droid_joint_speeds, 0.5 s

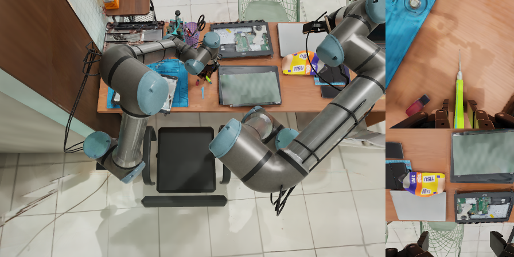R joints 44 -127 110 -95 -70 -42, 374 -464 442, 50 -2 -87, 0 100 -3, 87. L joints -127 -123 -96 -51 90 -247, 429 -82 17, -1 1 -100, 50 -86 -1, 29. Camera -208 4 1136, 29 0 -96, -1 -100 0

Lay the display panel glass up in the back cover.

[0.00, 0.00, 0.00, 0.00, 0.00, 0.00, 0.00, 0.00, 0.09, 0.04, -0.12, 0.00, 0.00, 0.20]
